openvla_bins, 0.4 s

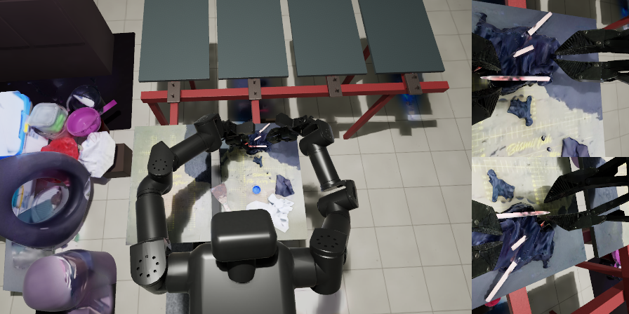R 159 -95 1341, -59 15 79, 17 -94 30, 9. L 58 -61 1337, 50 24 83, -2 96 -26, 23. Camera 1337, 1 -31 -95

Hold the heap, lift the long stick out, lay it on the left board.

128 128 130 128 128 128 24 128 129 133 128 128 128 60
